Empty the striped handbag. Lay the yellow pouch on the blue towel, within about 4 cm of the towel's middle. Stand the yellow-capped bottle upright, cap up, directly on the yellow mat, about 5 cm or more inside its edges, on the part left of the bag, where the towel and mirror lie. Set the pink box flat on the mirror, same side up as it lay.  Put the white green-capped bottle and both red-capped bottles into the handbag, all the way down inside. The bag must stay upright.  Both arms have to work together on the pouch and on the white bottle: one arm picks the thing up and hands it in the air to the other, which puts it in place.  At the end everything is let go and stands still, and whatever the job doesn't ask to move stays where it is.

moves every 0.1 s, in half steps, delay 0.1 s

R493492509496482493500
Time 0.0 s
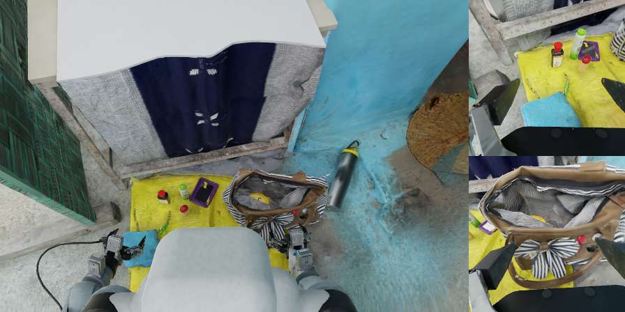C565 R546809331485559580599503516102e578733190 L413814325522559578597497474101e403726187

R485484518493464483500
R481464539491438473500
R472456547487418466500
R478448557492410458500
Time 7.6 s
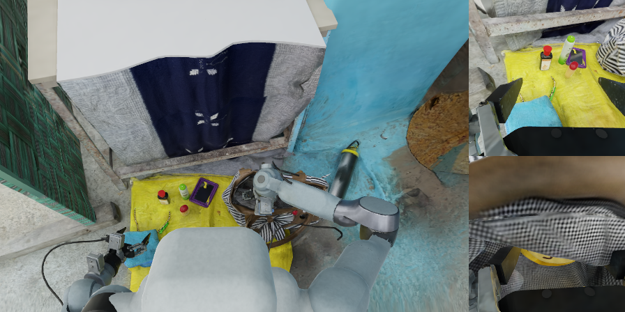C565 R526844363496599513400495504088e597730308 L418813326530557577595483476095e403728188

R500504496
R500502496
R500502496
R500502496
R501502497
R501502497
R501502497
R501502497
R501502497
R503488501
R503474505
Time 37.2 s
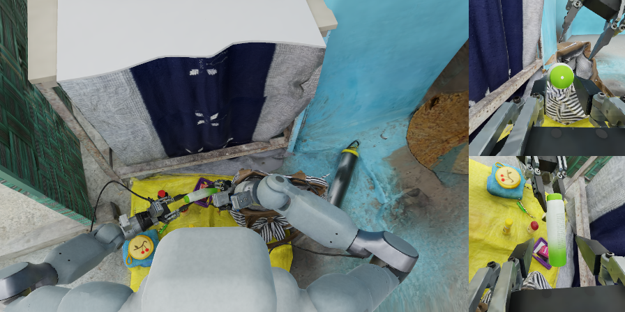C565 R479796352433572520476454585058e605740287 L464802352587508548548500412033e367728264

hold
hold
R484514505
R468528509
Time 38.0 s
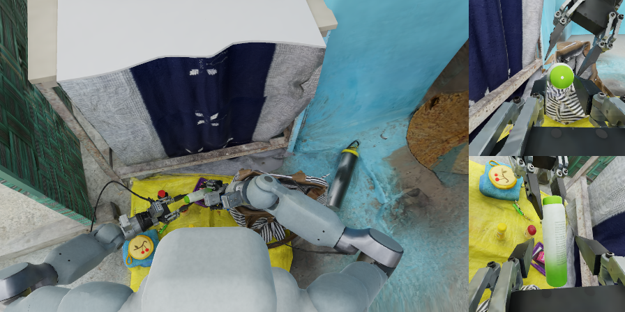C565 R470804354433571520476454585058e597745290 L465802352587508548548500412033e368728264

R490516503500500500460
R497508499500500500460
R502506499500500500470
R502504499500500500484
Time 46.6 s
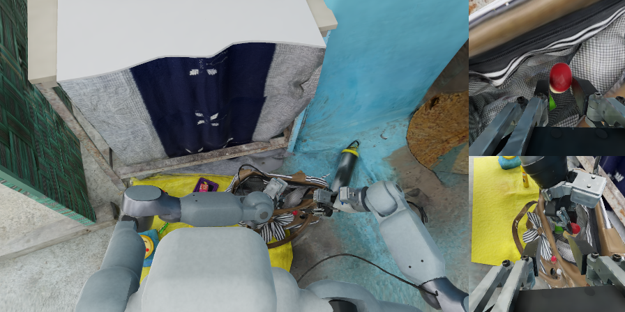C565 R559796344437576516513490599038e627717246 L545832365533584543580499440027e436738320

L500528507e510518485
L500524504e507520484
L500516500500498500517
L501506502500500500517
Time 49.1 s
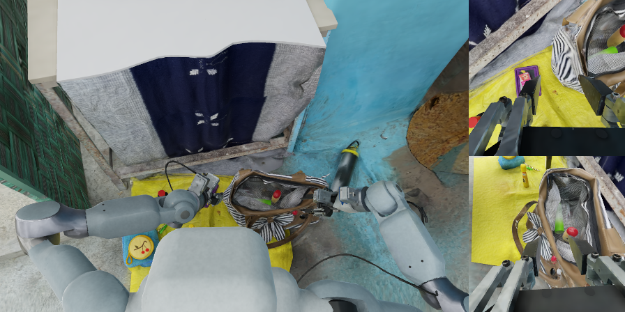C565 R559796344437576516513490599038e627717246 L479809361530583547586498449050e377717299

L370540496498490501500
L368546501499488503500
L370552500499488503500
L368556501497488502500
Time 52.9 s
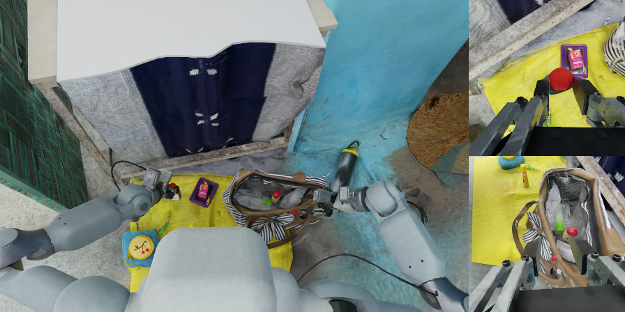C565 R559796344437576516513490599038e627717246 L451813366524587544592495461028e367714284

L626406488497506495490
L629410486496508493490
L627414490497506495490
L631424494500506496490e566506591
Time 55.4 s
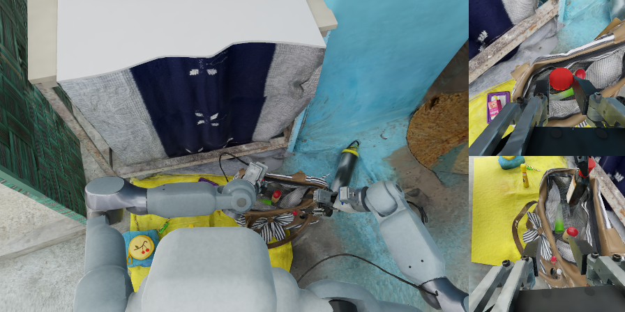C565 R559796344437576516513490599038e627717246 L525802368528583548588499452028e417728322

L504592511
L503592510
L502586511
L500564507
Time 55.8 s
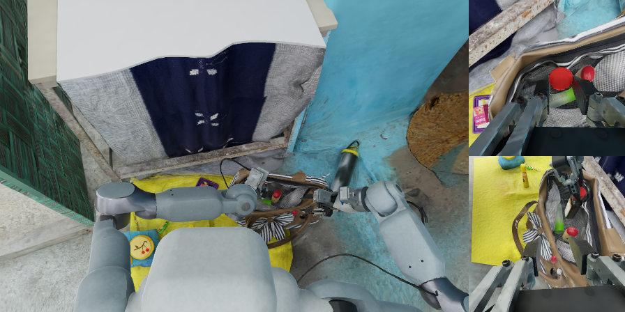C565 R559796344437576516513490599038e627717246 L528819370528583548588499452028e421733320

L496546505e515524486
L500532504e512522486
L503530501
L501518502498498501517
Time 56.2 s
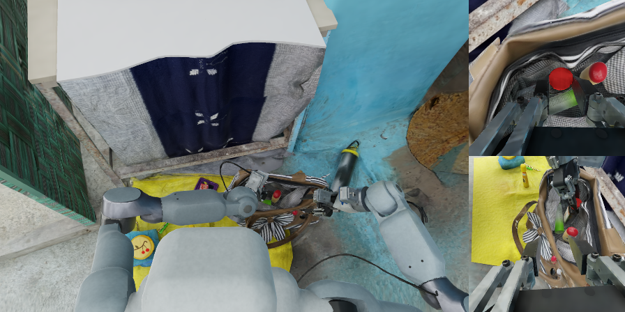C565 R559796344437576516513490599038e627717246 L528826371527583548588499452028e423737319

L497510499501498502517
L498504497500500500513
L497506495
L498504497
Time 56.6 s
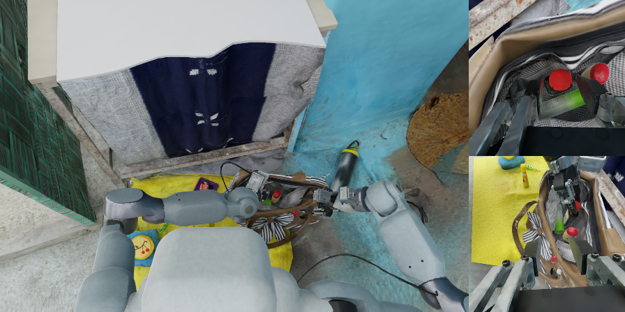C565 R559796344437576516513490599038e627717246 L528827372527583548588499452043e424737318

L496504498
L496504498
L496504498
hold
hold
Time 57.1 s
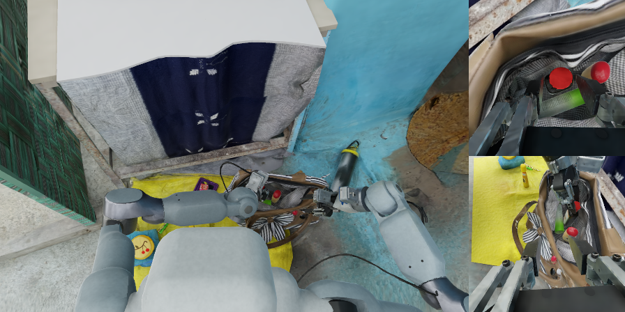C565 R559796344437576516513490599038e627717246 L528827372527583548588499453043e423737318

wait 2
L498472492
L494446485
L493412488
L488396488
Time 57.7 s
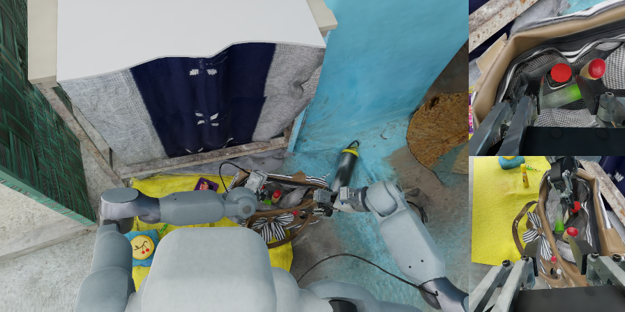C565 R559796344437576516513490599038e627717246 L526821369526584547588500453043e420736318

L460396475505502497519
L433402458509504495519
L437430456507504496521
L462448467504506495512
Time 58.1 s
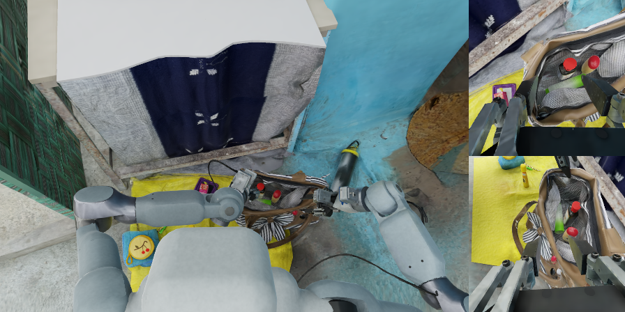C565 R559796344437576516513490599038e627717246 L513802362527582550588500452063e406730317

L484472484502504496506
L496486498
L505492501
L502494503
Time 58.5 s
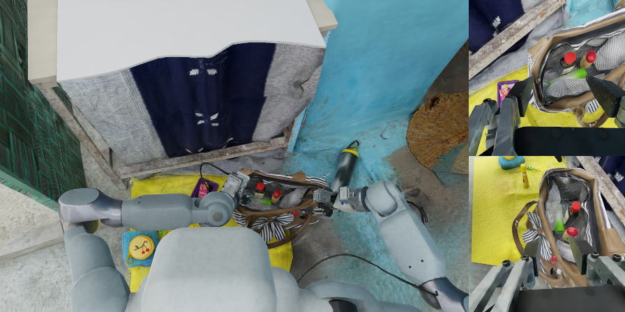C565 R559796344437576516513490599038e627717246 L511799360529582550587499450069e400727315

L502496503
L502496503
L502496503
L502496503
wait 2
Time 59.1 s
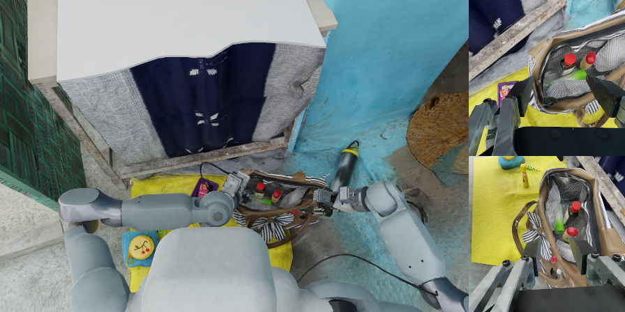C565 R559796344437576516513490599038e627717246 L511798360529581550587499451069e400727315

hold
hold
hold
hold
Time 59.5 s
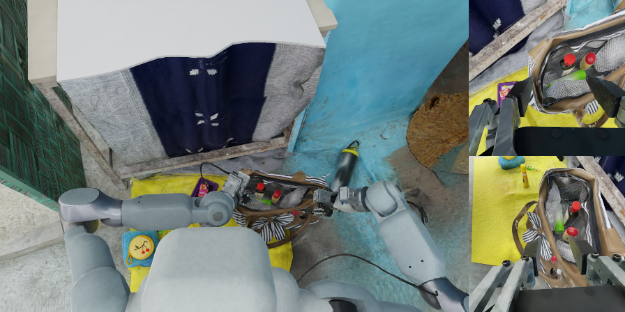C565 R559796344437576516513490599038e627717246 L511798360529581550587499450069e400727315

hold
hold
hold
hold
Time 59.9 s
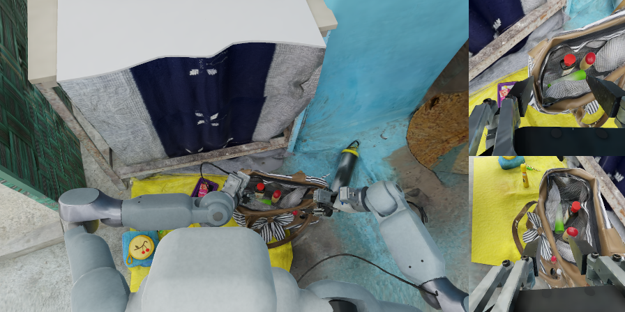C565 R559796344437576516513490599038e627717246 L511798360529581550587499450069e400727315

hold
hold
hold
hold
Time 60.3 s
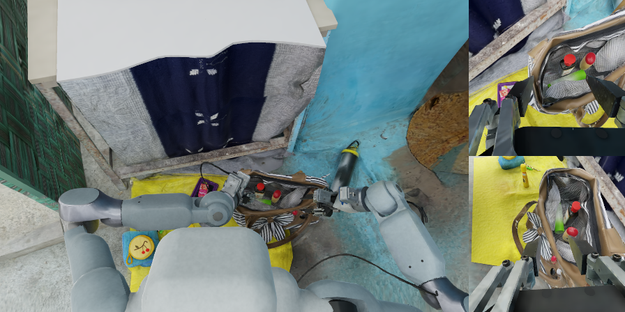C565 R559796344437576516513490599038e627717246 L511798360529581550587499450069e400727315

done
